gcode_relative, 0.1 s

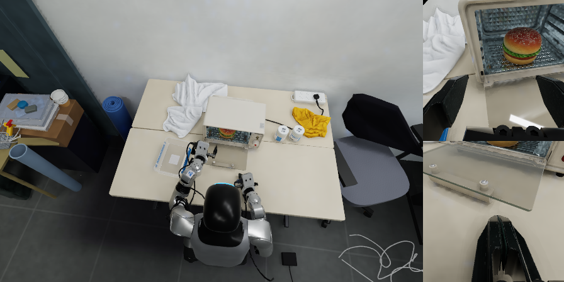R 291 -87 23, 85 37 -38, 40 -92 -1, 0. L 401 86 109, 92 -23 -32, -25 -97 -1, 81. Camera -127 34 1131, 47 3 -88, 9 -100 2

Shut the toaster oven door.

T1 G91 G1 X10.3 Y-0.5 Z7.3 A0.3 B-1.0 C0.2 S0.0
T2 G91 G1 X-8.0 Y24.1 Z3.0 A0.2 B0.4 C0.7 S74.3
